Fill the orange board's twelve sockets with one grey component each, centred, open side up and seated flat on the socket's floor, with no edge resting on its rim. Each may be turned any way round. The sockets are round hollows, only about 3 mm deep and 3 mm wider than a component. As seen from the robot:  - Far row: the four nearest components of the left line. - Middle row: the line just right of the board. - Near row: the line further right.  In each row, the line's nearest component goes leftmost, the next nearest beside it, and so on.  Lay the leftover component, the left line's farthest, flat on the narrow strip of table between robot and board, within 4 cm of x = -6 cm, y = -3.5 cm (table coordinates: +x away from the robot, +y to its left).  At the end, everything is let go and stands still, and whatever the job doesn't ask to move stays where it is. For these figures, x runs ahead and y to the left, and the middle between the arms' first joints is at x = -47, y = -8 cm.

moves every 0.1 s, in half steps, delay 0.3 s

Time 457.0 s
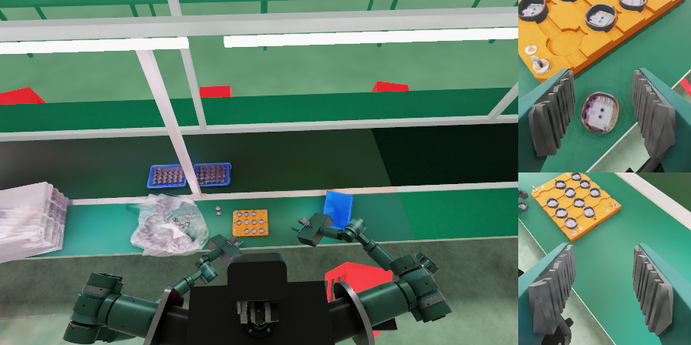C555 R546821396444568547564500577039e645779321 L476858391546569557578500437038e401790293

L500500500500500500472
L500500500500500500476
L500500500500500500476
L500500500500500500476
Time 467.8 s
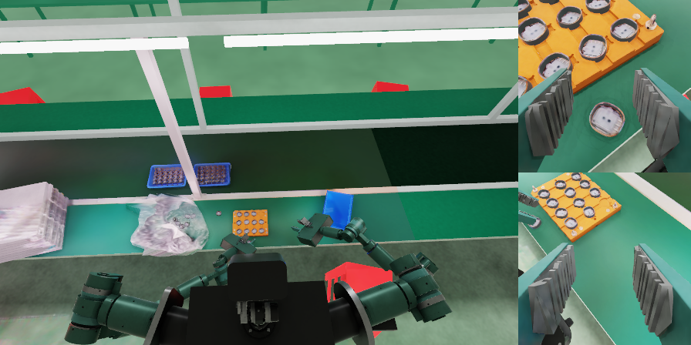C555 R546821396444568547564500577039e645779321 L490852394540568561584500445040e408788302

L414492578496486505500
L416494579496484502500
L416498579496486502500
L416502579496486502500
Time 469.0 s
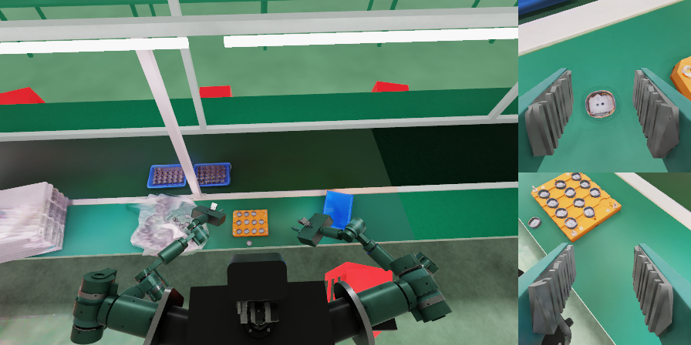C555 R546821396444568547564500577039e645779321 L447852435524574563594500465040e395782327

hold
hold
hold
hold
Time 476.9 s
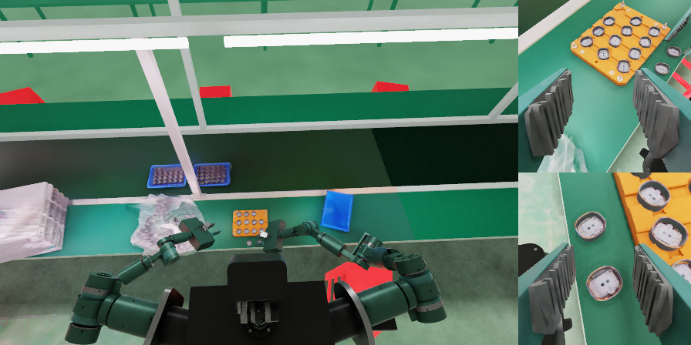C555 R499856390435575514520499598039e603779340 L451825395555568548566500425040e359780310

hold
hold
hold
hold
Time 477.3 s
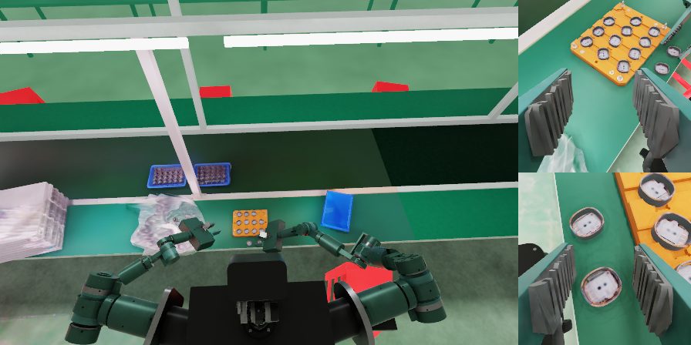C555 R499858391435575513520500598039e601778340 L451825395555568548566500425040e359780310

R497500500
R498502499
R500502500500500500462
R500500500500500500462
R500500500500500500472
R500502500500500500473
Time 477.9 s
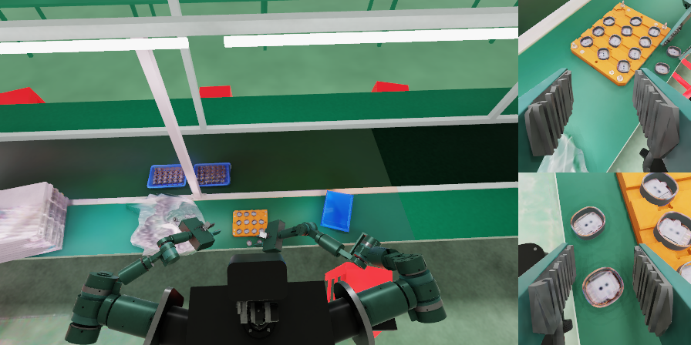C555 R499858391435575513519500598029e601778340 L451825395555568548566500425040e359780310

R500500500500500500473
R500500500500500500473
R500482503
R502466504
R506454545501514498490
R510450581501526498490
R511464607503536500490
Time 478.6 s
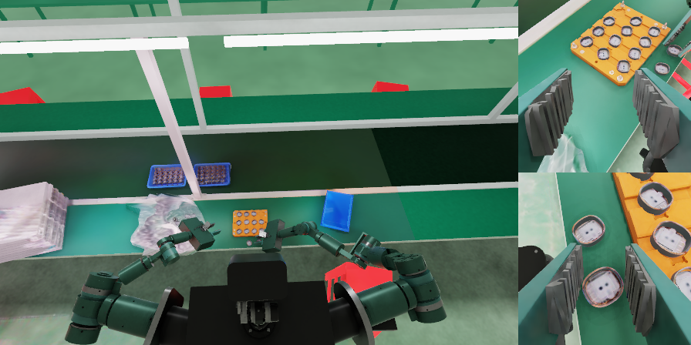C555 R497853391434574513520501598028e601778341 L451825395555568548566500425040e359780310

R513482621502546501490
R510494614502540501490
R509504600500530500490
R502510575500520500490
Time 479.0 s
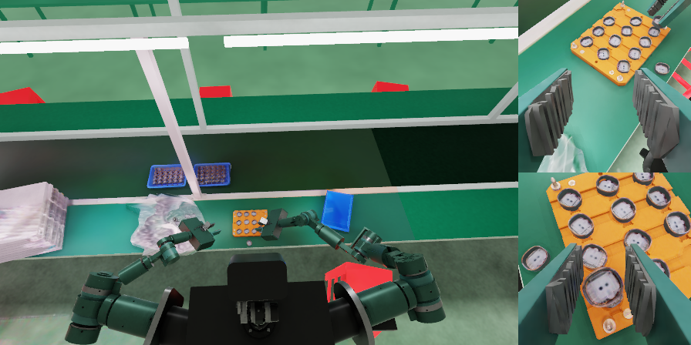C555 R502848412441575530546501589028e598774346 L451825395555568548566500425040e359780310

R498514554500514500490
R496514535500508500490
R494516518
R494510508
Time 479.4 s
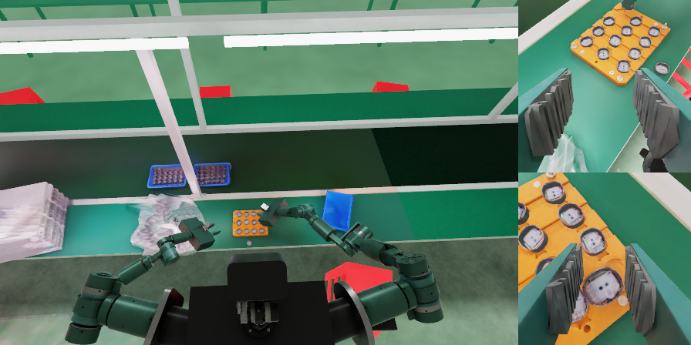C555 R503850430448575540561500579028e588769351 L451825395555568548566500425040e359780310

R496506502
hold
hold
hold
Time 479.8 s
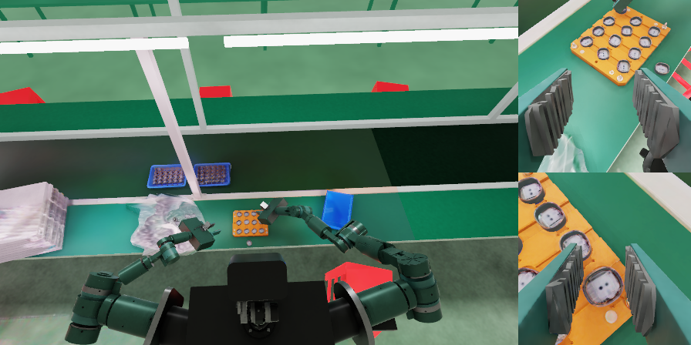C555 R502853432448575541561500579028e583765353 L451825395555568548566500425040e359780310

hold
R499506502
R499510502
R500508500
R500506500
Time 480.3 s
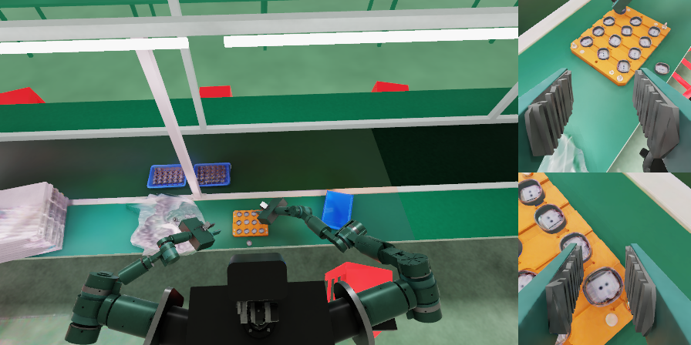C555 R502853432448575541561500579028e582765353 L451825395555568548566500425040e359780310

R497504500
R497504500
hold
hold
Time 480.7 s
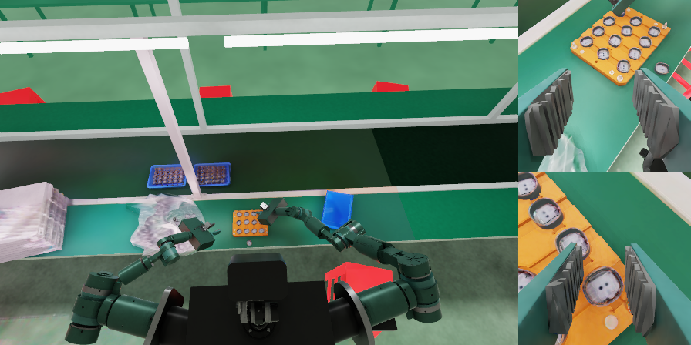C555 R502855432448575541561500579028e580764353 L451825395555568548566500425040e359780310

hold
hold
R500500500500500500514
R500500500500500500510
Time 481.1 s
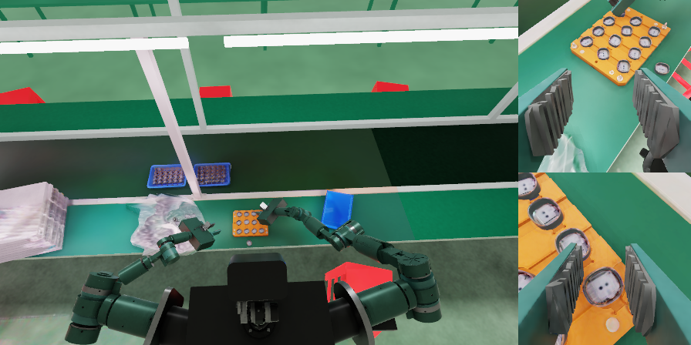C555 R502855432448575541561500579028e579763354 L451825395555568548566500425040e359780310

R500500500500500500506
hold
hold
hold
R502482501
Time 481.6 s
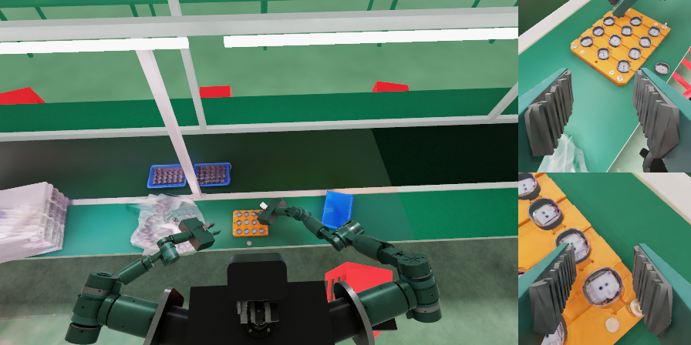C555 R502855432448575541561500579038e581764353 L451825395555568548566500425040e359780310

R501464498
R505438494
R509414495503498500500
R521408476503500502500
R538412461505502504500
R554434440
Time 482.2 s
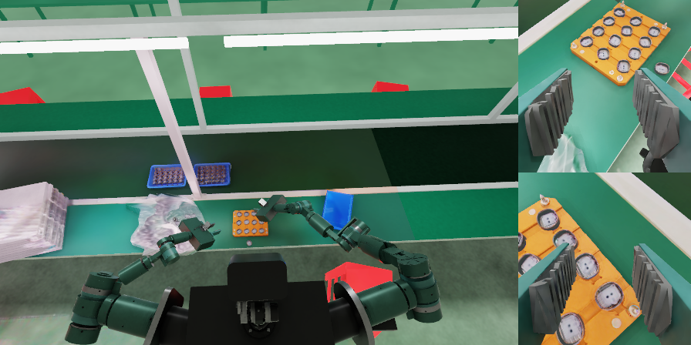C555 R500839433446573542562501579038e591768353 L451825395555568548566500425040e359780310

R565450426503500502500
R568468419505502504500e588540439
R572482414e585536432
R568494416502502501500
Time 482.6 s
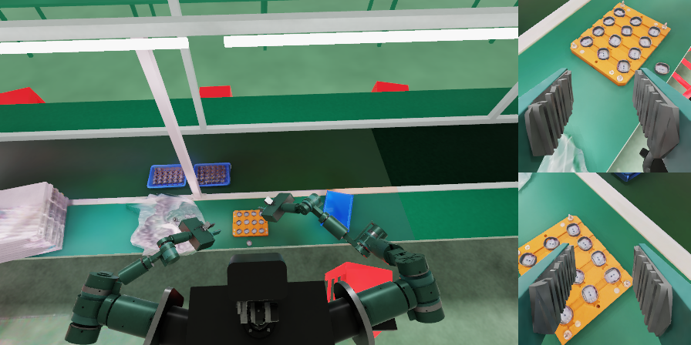C555 R510823420444570544562501578038e609774347 L451825395555568548566500425040e359780310

R566500422
R552508436502500501500
R544514450
R526518470
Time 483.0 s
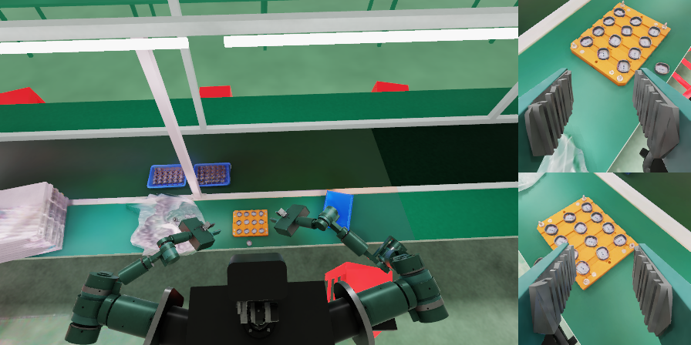C555 R524820403444569546563500577038e626780335 L451825395555568548566500425040e359780310

R511520489
R504512495
R501504498
hold
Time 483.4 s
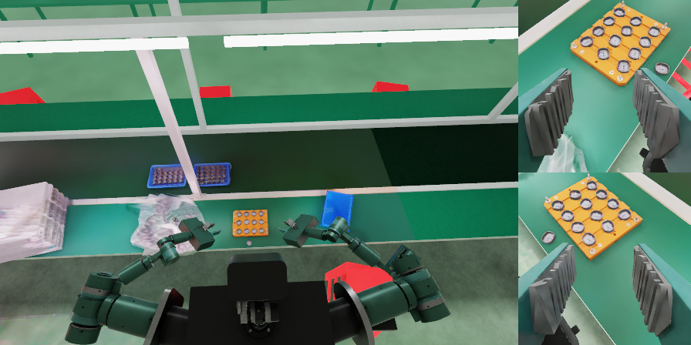C555 R530823396444569546564500577038e634781328 L451825395555568548566500425040e359780310

hold
L515504509500500500495
L530508520500500500495
L559518538499502502500
L583530549498506503500
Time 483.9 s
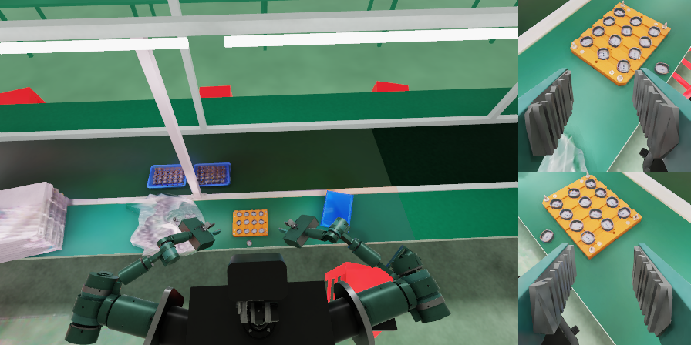C555 R530824395444569546564500577038e634781327 L451826396555568548566500425038e362780312

L594538555496510505500
L599544559495510506500
L594548558496510505500
L588552556496510505500
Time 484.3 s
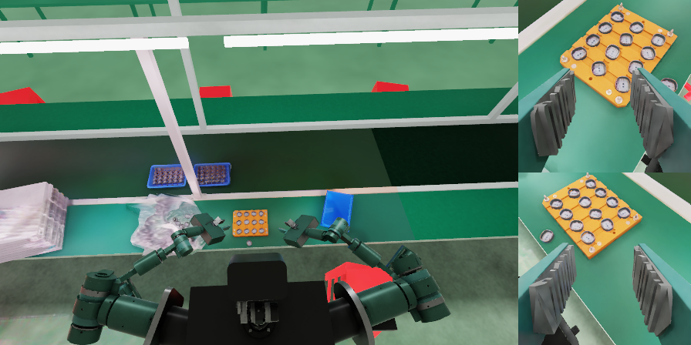C555 R530824395444569546564500577038e634781327 L467833405555571545563500422037e375780323

L565550543498506503500
L542544530e570484524
L522534517
L513522510
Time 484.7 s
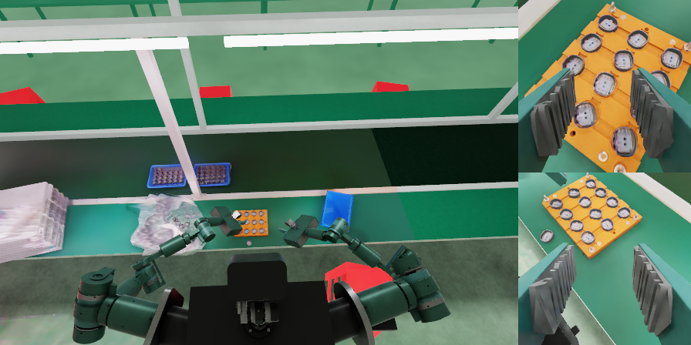C555 R530824395444569546564500577038e634781327 L485844417555573539557501418037e394776336

L508512506
L503508502
L502504501
hold
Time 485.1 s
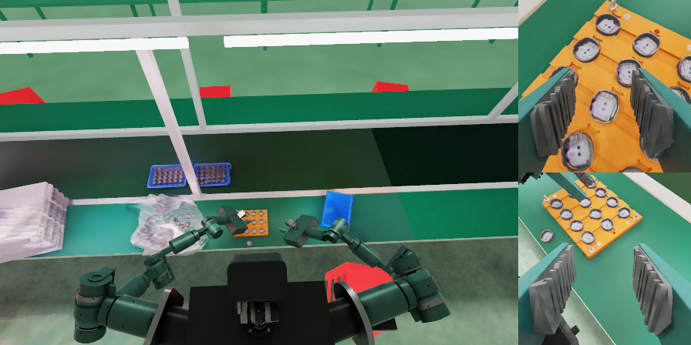C555 R530824395444569546564500577038e634781327 L488851419555574539557500418037e402774338

hold
hold
L503506502
L505512504
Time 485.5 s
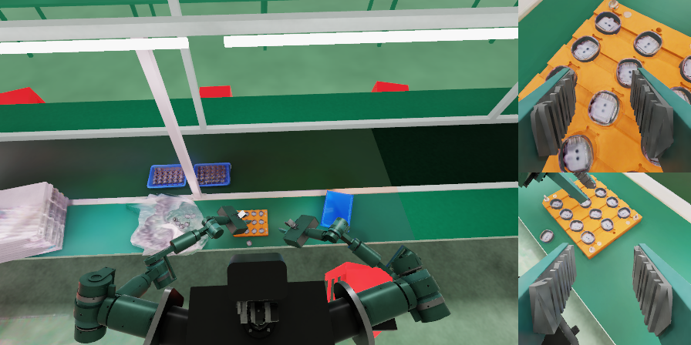C555 R530824395444569546564500577038e634781327 L488851419555574539557500418037e403774339

L506514502
L503514502
L502510501497502500500
L501506498
hold
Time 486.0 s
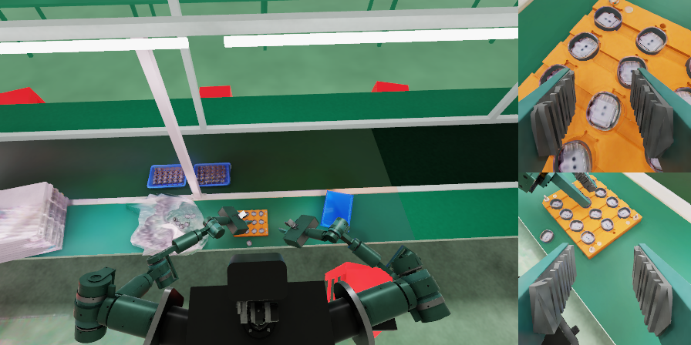C555 R530824395444569546564500577038e634781327 L488854420555574539557500418037e405773339

hold
hold
hold
L499502502
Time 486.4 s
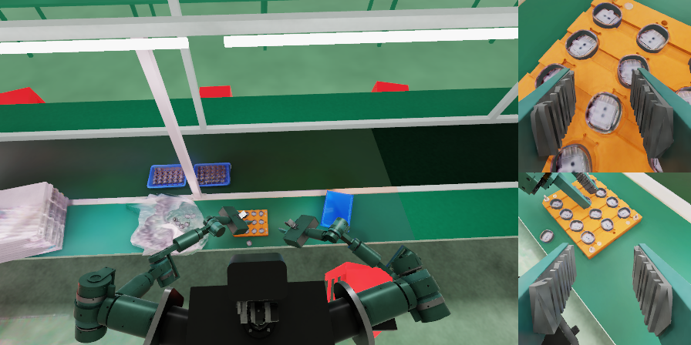C555 R530824395444569546564500577038e634781327 L489855420555574538556500417037e407773340

L499504502
L500502500500500500464
L500500500500500500464
L500500500500500500474
L500502500500500500475
L500502500500500500475
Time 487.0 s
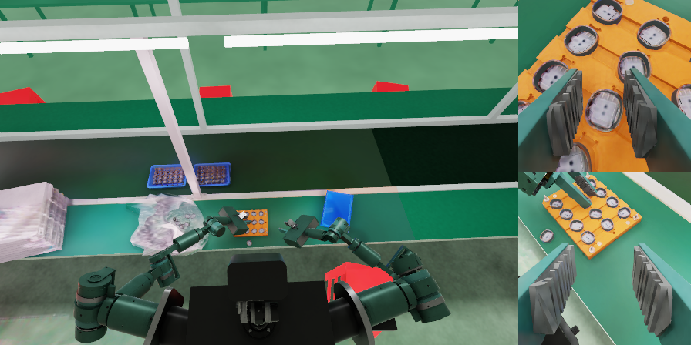C555 R530824395444569546564500577038e634781327 L488855420555575537557500418026e407773340

L500500500500500500475
L500490500503496500490
L499482502503490500490
L494482501503478500490
L494482498503468500490
L494494495502474501490
L496504492501480498490
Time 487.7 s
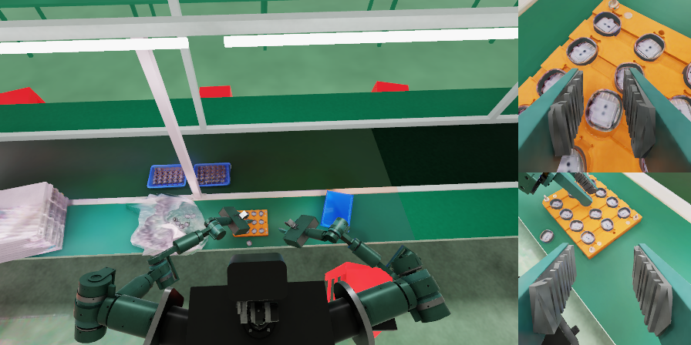C555 R530824395444569546564500577038e634781327 L488852421552573544565500424026e406775336

L500508497500490500490
L500512500
L503508502
L503506502
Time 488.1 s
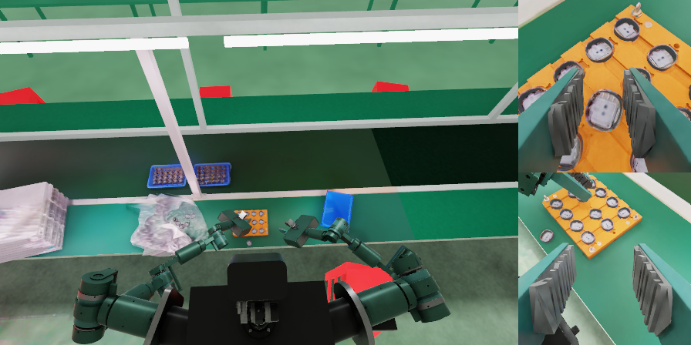C555 R530824395444569546564500577038e634781327 L487852419544573552576500435026e408779330

hold
hold
hold
hold
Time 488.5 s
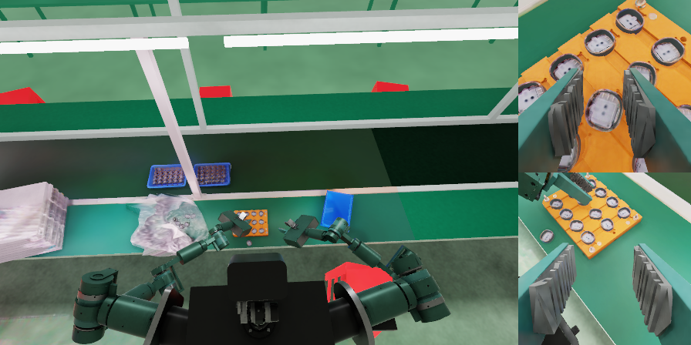C555 R530824395444569546564500577038e634781327 L488853420544573552576500435026e409779330

L500504500
L499508502
L499508502
L500506503499500502490
L502506501
L500504500
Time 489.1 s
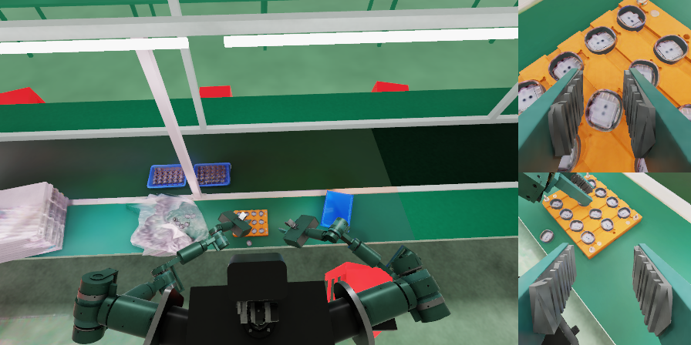C555 R530824395444569546564500577038e634781327 L487855420544573552576500435026e410778330

hold
hold
hold
hold
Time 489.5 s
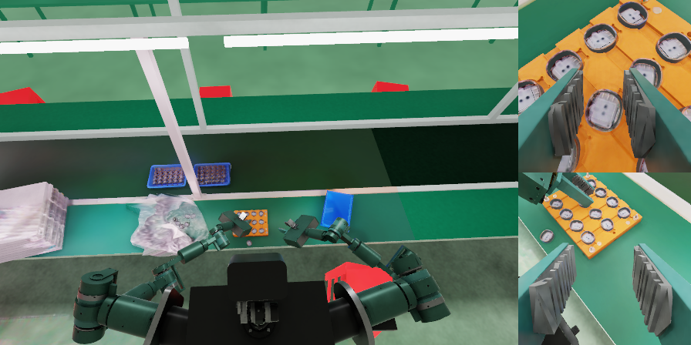C555 R530824395444569546564500577038e634781327 L488855420544574551576500435026e411778330

L500500500499500502514
L500500500499500502512
L500500500500500500508
hold
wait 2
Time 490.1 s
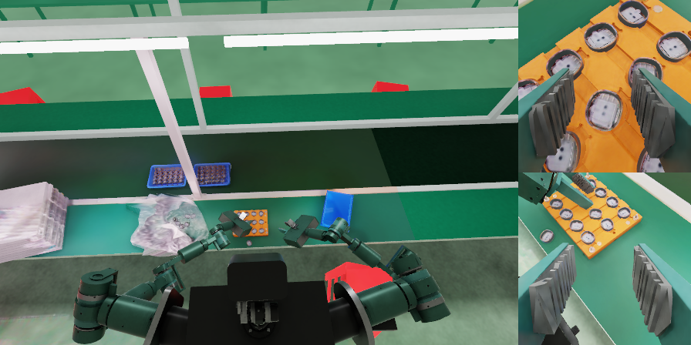C555 R530824395444569546564500577038e634781327 L488855420544574551576500435038e411778331

L500480500
L500458500
L492426497501502498500
L489398491502504497500
L463400476502508497500
L438410459502510497500
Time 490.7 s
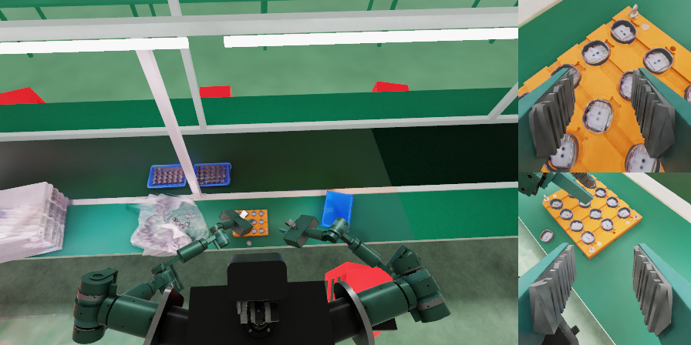C555 R530824395444569546564500577038e634781327 L488845420545573551575500434038e405779330

L419432448505508496500
L404456438505508496500
L400478433502508497500
L401490436502508497500
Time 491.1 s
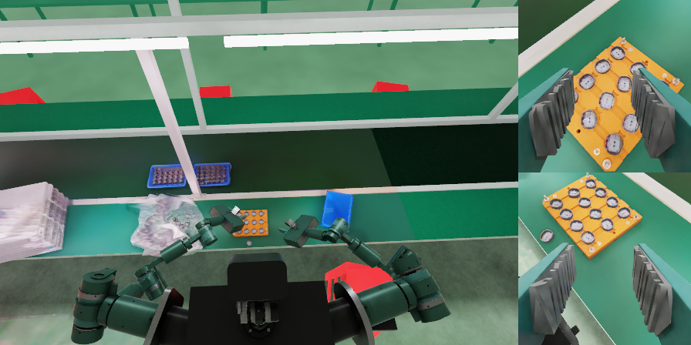C555 R530824395444569546564500577038e634781327 L477825412550570550570500429038e388780326

L416504445501506498500
L433512456e438494442
L460518474e469500458
L480524487
